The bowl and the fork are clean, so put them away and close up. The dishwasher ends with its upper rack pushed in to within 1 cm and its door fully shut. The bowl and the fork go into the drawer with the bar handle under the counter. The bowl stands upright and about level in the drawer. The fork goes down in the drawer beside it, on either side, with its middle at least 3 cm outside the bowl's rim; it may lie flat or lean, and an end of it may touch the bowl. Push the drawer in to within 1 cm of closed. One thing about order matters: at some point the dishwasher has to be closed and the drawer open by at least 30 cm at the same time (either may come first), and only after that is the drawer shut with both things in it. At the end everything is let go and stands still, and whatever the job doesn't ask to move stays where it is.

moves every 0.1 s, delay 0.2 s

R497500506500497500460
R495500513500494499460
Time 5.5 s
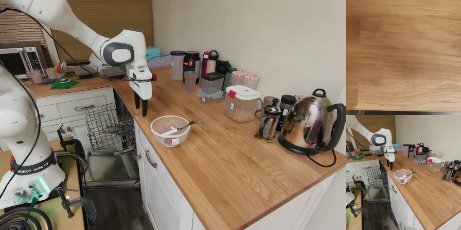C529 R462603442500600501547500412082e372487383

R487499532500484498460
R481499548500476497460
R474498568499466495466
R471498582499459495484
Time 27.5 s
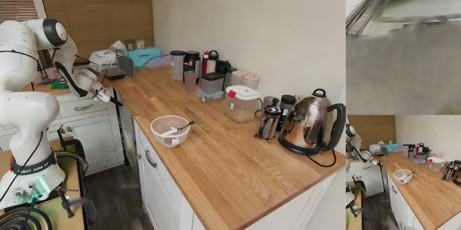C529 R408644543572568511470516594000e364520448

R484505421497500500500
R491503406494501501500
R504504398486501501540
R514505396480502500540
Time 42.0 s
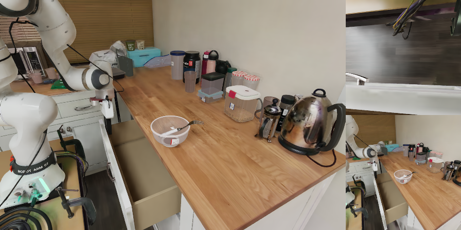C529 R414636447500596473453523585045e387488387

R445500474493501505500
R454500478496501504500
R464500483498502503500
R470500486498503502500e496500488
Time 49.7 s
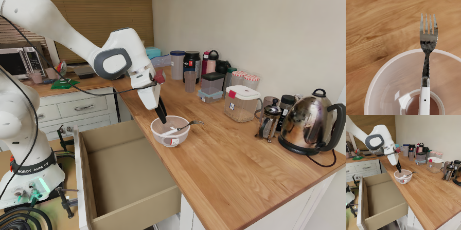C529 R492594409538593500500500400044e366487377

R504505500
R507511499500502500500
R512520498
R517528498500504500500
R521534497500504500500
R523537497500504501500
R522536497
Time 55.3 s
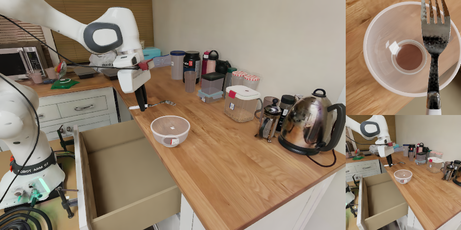C529 R468585412514599490478494403014e352490373

R415531524505509515490e469514485
R427542522505508513490
R447560518505505509490
R462572516505503506490
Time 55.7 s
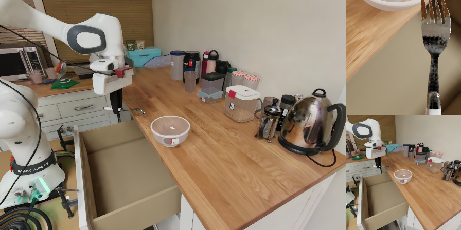C529 R443590416498599490468489406014e341493369

R479582515506502503490
R489587514505501502490
R495589514505500503490
R497590515504500503490
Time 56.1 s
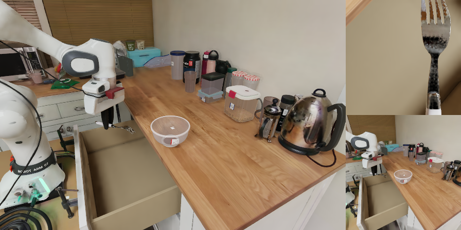C529 R430612417494599492464490407014e342493370

R500589516504500503490
R501589516504501502490
R503589514504501500490
R502591509503501499490
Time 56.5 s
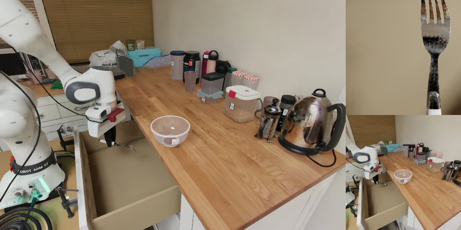C529 R429636419497600496465495406014e364488380

R500584507503502500490
R504578504503502500490e604559580
R509563501e575555574
R510551499
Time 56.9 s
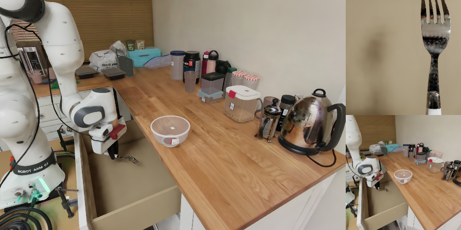C529 R428658422499600501464501407014e397492396

R511533499497499499490
R511519499497499499490
R510509499
R509505498
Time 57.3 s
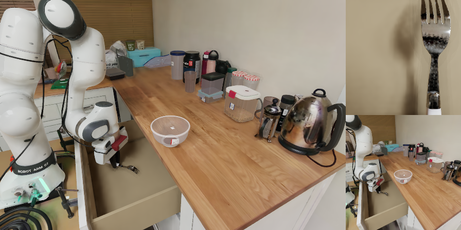C529 R428670422499600502463501407014e413504411

R508504497
R507504497
R506504497
R503504498
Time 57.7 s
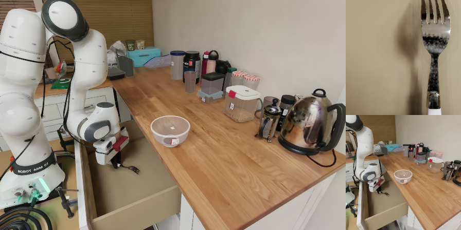C529 R429671422499600501464501407014e414505413

R501505498
R500504499
R500503499
hold
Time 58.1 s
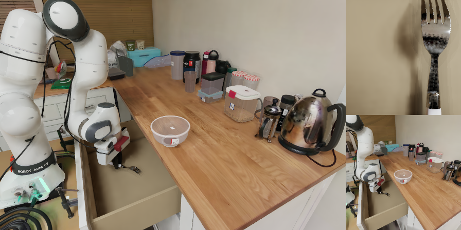C529 R430672422500600500464500407014e414505414

hold
hold
hold
hold
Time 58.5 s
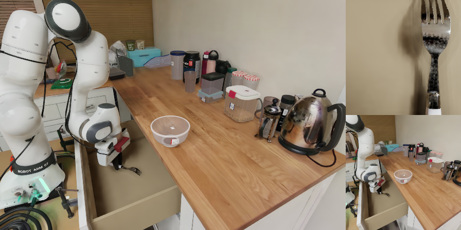C529 R431673422500600499464499407014e415506414

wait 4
R499498501501500500537
R499498501501500500537
R499498501501500500527
R499498501501500500507
R499498500
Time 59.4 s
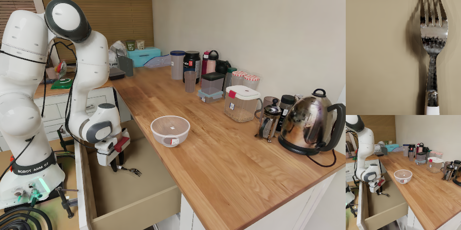C529 R431673422500600499464499407046e415506414

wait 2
R499492499
R499485498
R500464497499500501500
R500445496498500502500
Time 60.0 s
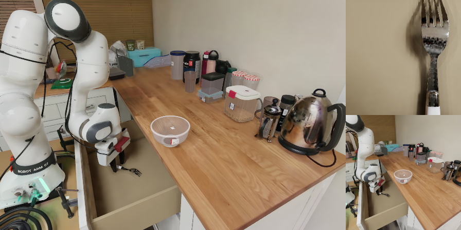C529 R431672422500600500464500407050e414505413

R502423494498501503500
R505406491498500503500e363442426
R502394486498499503500e338455430
R496386487498497505500e326472433
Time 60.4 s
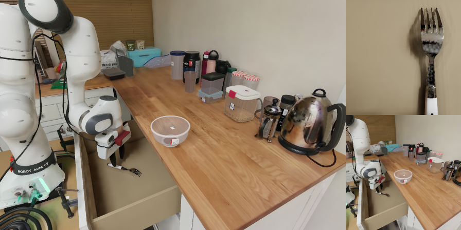C529 R432662423497600499462498407050e404497400

R499380490499494504500e334490438
R504380493500491502500e357506446
R521391500500483500500
R535406507500475499500
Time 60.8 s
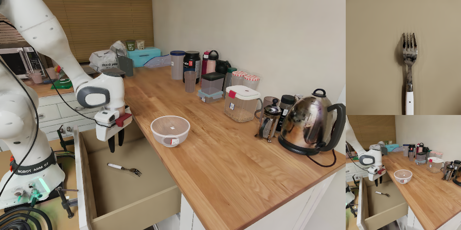C529 R434635418492599493464491407050e370487385

R553425513498465500500
R567437516496458501500
R576446519495454502500
R580451522495453503500
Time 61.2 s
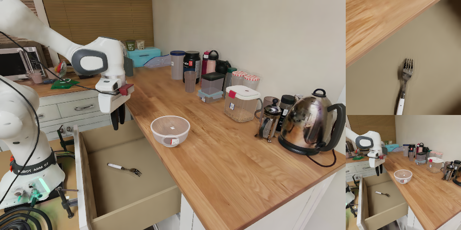C529 R444605417500599489487490401050e347491376

R578466523495459504500
R574479524495466504500
R564500523497477505500
R556515522498485506500
